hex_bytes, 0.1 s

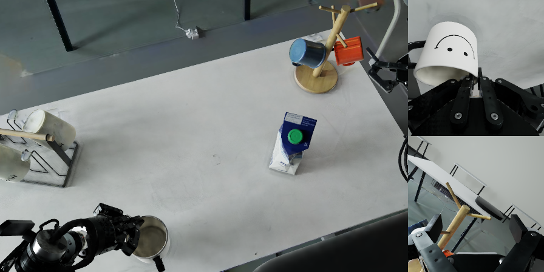R 388 626 556, -45 -5 89, 74 -57 34, 89. L -153 862 214, 45 80 40, -67 1 74, 9. Camera 963, 0 89 45, 100 0 0

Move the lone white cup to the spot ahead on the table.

8008008008008008000008017FC7FC800800800FFF
